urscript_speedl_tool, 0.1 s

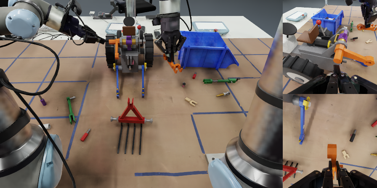R 128 375 596, 11 96 -26, 95 -2 31, 10. L -168 340 679, 78 57 25, 31 0 -95, 0. Camera 562, 1 70 71, 100 -1 0

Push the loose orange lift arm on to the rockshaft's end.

speedl(in_tool([0.091, -0.105, -0.080, 0.14, 0.00, 0.40]), a=5) # right
rq_move(255) # right
speedl(in_tool([0.000, 0.000, 0.000, 0.00, 0.00, 0.00]), a=5) # left
rq_move(254) # left
